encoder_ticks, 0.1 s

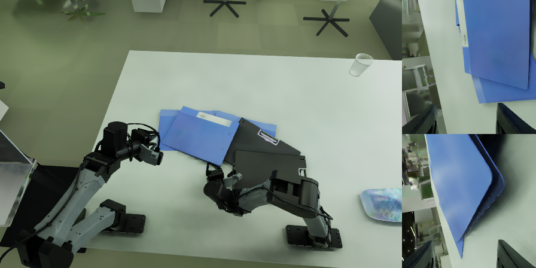R joints 75 121 52 36 50 117, 240 29 49, 88 32 -35, -33 -11 -94, 49. L joints -16 49 43 -29 17 94, 264 245 232, 67 -51 -54, -50 22 -83, 47. Camera -161 43 968, 53 4 -85, 7 -100 0
2907,3428,2639,2456,2621,3385,49,1862,2602,2537,1722,2243,3120,47

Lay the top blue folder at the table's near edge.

2903,3459,2652,2454,2631,3378,48,1860,2602,2539,1720,2247,3115,48
